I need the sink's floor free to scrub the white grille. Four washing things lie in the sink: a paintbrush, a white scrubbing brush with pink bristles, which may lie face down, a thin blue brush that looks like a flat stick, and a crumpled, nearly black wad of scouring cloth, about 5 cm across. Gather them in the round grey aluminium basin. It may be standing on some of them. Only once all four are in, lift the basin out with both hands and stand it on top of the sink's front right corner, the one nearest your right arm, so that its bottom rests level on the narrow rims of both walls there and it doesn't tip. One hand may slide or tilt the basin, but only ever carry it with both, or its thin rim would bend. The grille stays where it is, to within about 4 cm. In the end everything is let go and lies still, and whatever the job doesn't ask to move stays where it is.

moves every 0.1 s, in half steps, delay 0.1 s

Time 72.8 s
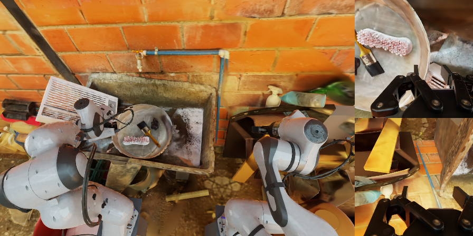C558 R602698358503588548400499508089e575656211 L404762386507599510404509474050e415629286

L500498504
L500498504
hold
hold
hold
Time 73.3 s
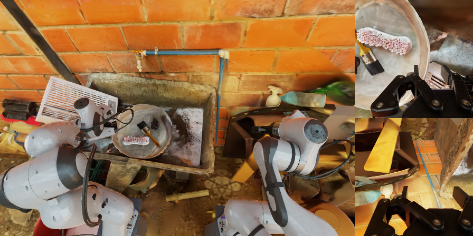C558 R602698358503588548400499508089e575656211 L404762387506599510404509474050e415629286

hold
hold
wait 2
L504522502
L510544507498500504500
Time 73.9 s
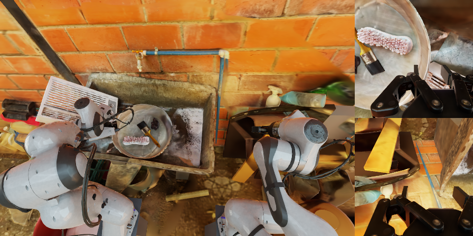C558 R602698358503588548400499508089e575656211 L404762387507599510404509473050e416629287

L509562509
L509570513
L505568510
L499554508
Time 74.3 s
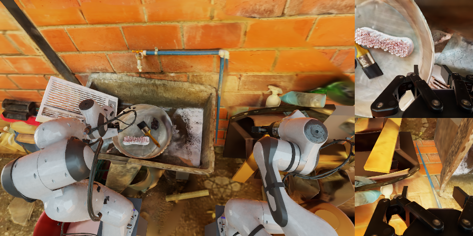C558 R602698358503588548400499508089e575656211 L407769388505600509404507472050e419630294

L496544506
L494536506
L495530508
L493526508
